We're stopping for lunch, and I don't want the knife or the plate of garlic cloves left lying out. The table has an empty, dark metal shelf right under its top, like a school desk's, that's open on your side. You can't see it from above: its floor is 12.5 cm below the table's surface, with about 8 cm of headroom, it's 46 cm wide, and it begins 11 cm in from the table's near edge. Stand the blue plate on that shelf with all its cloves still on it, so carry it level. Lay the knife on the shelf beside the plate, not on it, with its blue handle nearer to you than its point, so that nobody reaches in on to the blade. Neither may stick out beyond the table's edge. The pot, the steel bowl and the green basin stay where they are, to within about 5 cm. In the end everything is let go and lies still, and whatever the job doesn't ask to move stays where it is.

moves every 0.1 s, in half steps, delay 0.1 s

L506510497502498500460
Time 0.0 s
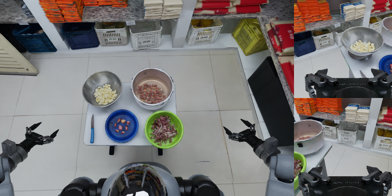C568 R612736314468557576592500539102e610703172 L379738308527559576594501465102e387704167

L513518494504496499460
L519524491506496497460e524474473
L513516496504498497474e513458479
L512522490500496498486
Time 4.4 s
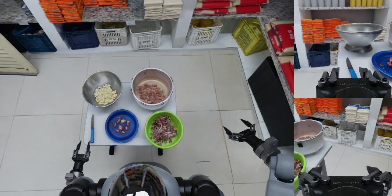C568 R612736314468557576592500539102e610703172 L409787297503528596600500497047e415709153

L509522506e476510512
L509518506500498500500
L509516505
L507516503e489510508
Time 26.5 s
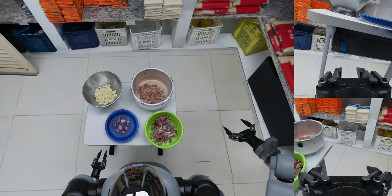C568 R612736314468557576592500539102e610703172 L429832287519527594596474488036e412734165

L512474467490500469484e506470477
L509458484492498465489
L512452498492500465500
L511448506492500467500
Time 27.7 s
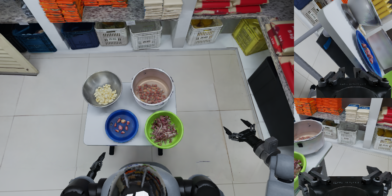C568 R612736314468557576592500539102e610703172 L435808282536528589553415505021e403715160

L521458513486498468500
L519472517490500475500
L518484519493502485500
L514492520496500489500e503512504
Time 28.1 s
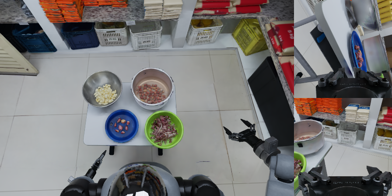C568 R612736314468557576592500539102e610703172 L438801284541528587535407514021e400712160

L514490520496500489500e504512501
L511492516496500489500
L509492515497500492500
L509496515497500494500
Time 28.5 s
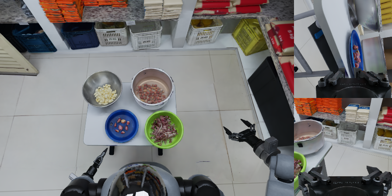C568 R612736314468557576592500539102e610703172 L441800287544528586526405518021e400713161

L511494514497500492500
L510494512497500492500
L512496510497502494500
L512496510499502494500
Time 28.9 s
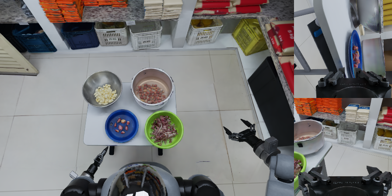C568 R612736314468557576592500539102e610703172 L441799289544528585523405520021e399714161

L510496510499500494500
L510498508497500494500
L510498508497502494500
L510496510499502494500
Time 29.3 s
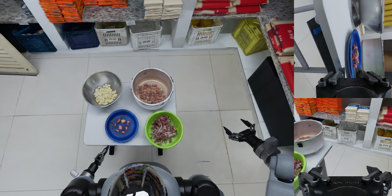C568 R612736314468557576592500539102e610703172 L443799291546528584518404522021e399716162

L510496510497500496500
L510498508497500494500
L512494508497500494500
L510498508497502494500
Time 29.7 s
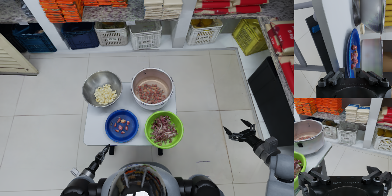C568 R612736314468557576592500539102e610703172 L444799292546528584515404523021e398717163

L509496506
L505498505
L504502501
L504500501
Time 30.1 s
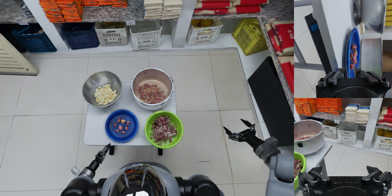C568 R612736314468557576592500539102e610703172 L445798293548528583514404524021e398718164

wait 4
L506502509
L509502517
L509502519
L509502515
L506502513
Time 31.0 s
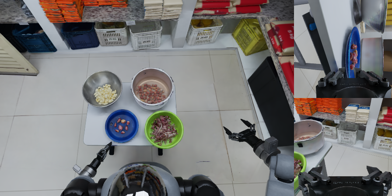C568 R612736314468557576592500539102e610703172 L447799296548528583514404524021e398720165

L506502513
L504502513
L504500511
L504502511
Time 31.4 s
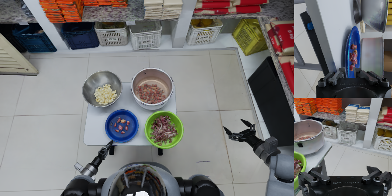C568 R612736314468557576592500539102e610703172 L448799299548528583514404524021e398723166

L504502509
L504500509
L503502508500498500491
L504500509500498500491
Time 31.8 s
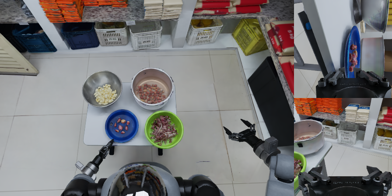C568 R612736314468557576592500539102e610703172 L449800300548528583514404524020e398724167

L504500509500498500494
L504498509
L503500506
L503500508
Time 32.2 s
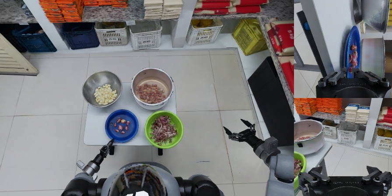C568 R612736314468557576592500539102e610703172 L450800302548528583514404524013e399726167

L504500509
L504498509
L503498508
L501498504
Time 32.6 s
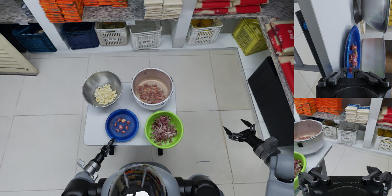C568 R612736314468557576592500539102e610703172 L451800303548528583514404525013e399727168

hold
hold
hold
L498498502500500500487
L498498502500500500487
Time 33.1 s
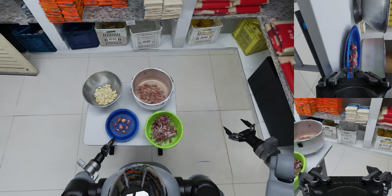C568 R612736314468557576592500539102e610703172 L451800304547528583514404525010e399727168

L500498502500500500494
L500498500500500500495
L500498500502500500495
L497488496
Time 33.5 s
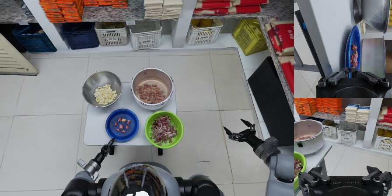C568 R612736314468557576592500539102e610703172 L451800304547528583514404525006e399727168

L495480493
L494474491
L497474492
L499486494
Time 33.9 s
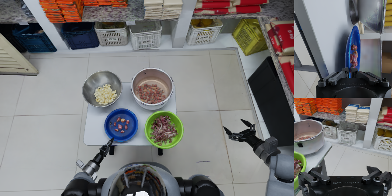C568 R612736314468557576592500539102e610703172 L450795302547527584513404524006e399724166

L502494498
hold
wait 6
L494500489
L488500478
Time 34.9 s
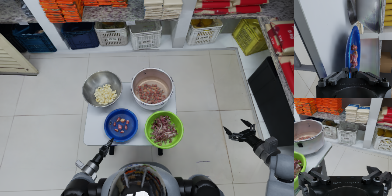C568 R612736314468557576592500539102e610703172 L450795302547527584513404524006e399722166

L488502476
L486502476
L485502474
L485504472
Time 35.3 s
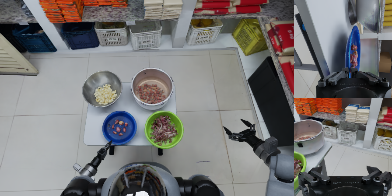C568 R612736314468557576592500539102e610703172 L447794297547527584513404524006e398718164

L485504472
L483502473
L488502480
L488504480
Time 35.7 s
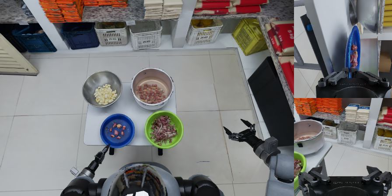C568 R612736314468557576592500539102e610703172 L445794292547527584513404524006e398714162

L488502476
L485504472
L485504472
L483504473
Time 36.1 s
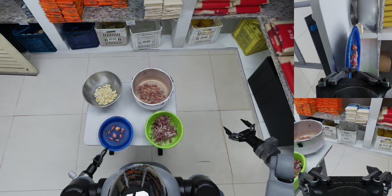C568 R612736314468557576592500539102e610703172 L442794288547527584513404524006e398710161

L485504472
L485504472498498500495e510482488
L488502478e510488490
L486502478
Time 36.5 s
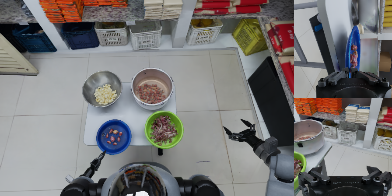C568 R612736314468557576592500539102e610703172 L440794282547528584513404524006e398706159

L486502476
L485504472
L485504472
L483504473
